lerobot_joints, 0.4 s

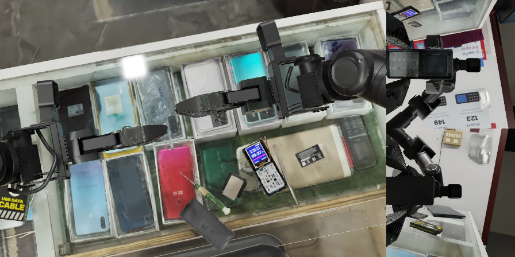R joints -63 -51 92 -85 -122 36 46, 392 -14 187, 0 100 0, 17 0 -98, 64. L joints -67 55 -101 -93 124 30 -45, 362 10 181, 0 -100 -1, -17 -1 98, 49. Camera 156 3 1054, 22 -5 -97, -20 -98 0
{"right_j1.pos": -63.4, "right_j2.pos": -50.8, "right_j3.pos": 92.3, "right_j4.pos": -85.1, "right_j5.pos": -122.0, "right_j6.pos": 35.9, "right_j7.pos": 46.2, "right_grip.pos": 68, "left_j1.pos": -67.3, "left_j2.pos": 54.9, "left_j3.pos": -101.2, "left_j4.pos": -93.3, "left_j5.pos": 123.9, "left_j6.pos": 29.5, "left_j7.pos": -45.0, "left_grip.pos": 51}

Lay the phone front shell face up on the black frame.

{"right_j1.pos": -63.0, "right_j2.pos": -49.3, "right_j3.pos": 92.1, "right_j4.pos": -85.1, "right_j5.pos": -123.2, "right_j6.pos": 35.3, "right_j7.pos": 45.0, "right_grip.pos": 69, "left_j1.pos": -67.3, "left_j2.pos": 54.9, "left_j3.pos": -101.2, "left_j4.pos": -93.3, "left_j5.pos": 123.9, "left_j6.pos": 29.5, "left_j7.pos": -45.0, "left_grip.pos": 39}
